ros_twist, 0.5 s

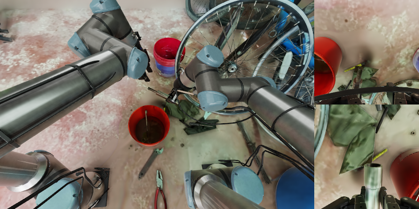R 386 -88 160, 7 31 -95, -90 43 7, 27. L 464 12 246, -10 -39 -91, 97 -26 0, 50. Camera 63 11 743, 44 -6 -89, -6 -100 3

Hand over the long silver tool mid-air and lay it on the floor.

right_twist: {linear: {x: 0.044, y: 0.026, z: 0.019}, angular: {x: 0.03, y: -0.07, z: 0.14}}
right_gripper: {position: 0.000}
left_twist: {linear: {x: 0.000, y: 0.000, z: -0.001}, angular: {x: 0.00, y: 0.00, z: 0.00}}
left_gripper: {position: 0.050}
